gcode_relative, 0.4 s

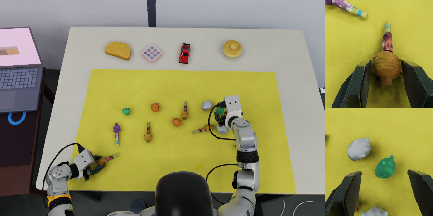R 401 -199 59, 71 15 -69, 20 -98 -1, 55. L 228 261 13, 40 -70 -58, -86 -51 2, 33. Camera -10 42 972, 43 -1 -90, -2 -100 0

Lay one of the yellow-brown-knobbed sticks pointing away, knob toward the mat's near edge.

T1 G91 G1 X0.0 Y0.0 Z0.0 A0.0 B0.0 C0.0 S54.4
T2 G91 G1 X-0.2 Y0.0 Z0.5 A0.0 B-0.1 C-0.3 S0.0
